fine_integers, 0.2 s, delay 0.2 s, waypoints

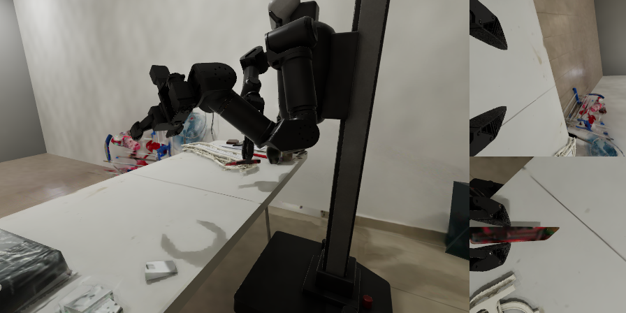R 218 80 103, 4 17 -98, 69 -72 -9, 28. L 380 455 255, 77 -29 -57, -37 -93 -3, 92. Camera -223 1008 421, 45 -85 -28, -88 -47 0
21762,8025,10313,-27858,-11001,-1523,2801,37957,45518,25477,26097,-5202,13666,9240

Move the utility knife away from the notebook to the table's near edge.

19968,9061,10599,-27685,-11121,-1286,0,37957,45518,25477,26097,-5202,13666,9240
